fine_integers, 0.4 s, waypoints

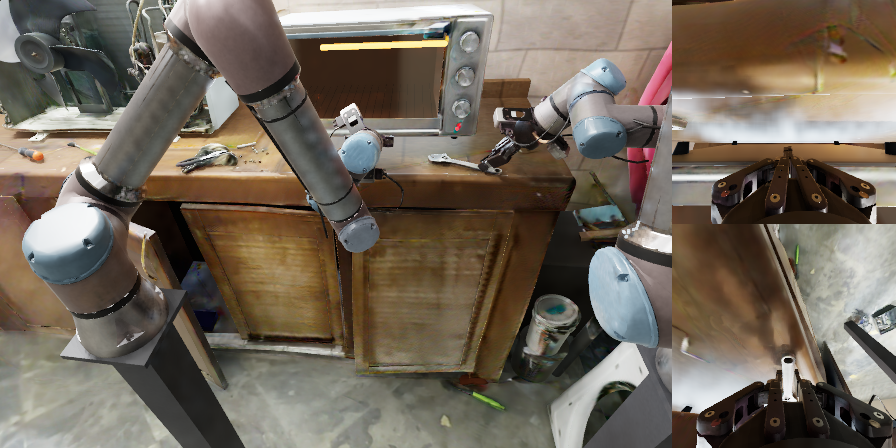R 533 -214 24, 24 56 -79, -92 39 0, 21. L 602 80 54, 92 2 -38, -2 100 1, 0. Camera -355 -16 577, 74 17 -65, 16 -98 -7
53298,-21399,2449,-14036,21328,4828,2120,60225,8020,5352,-125,19609,186,0

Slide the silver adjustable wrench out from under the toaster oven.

53579,-20493,2303,-18183,18609,6267,0,60406,8127,5941,-256,19506,111,4
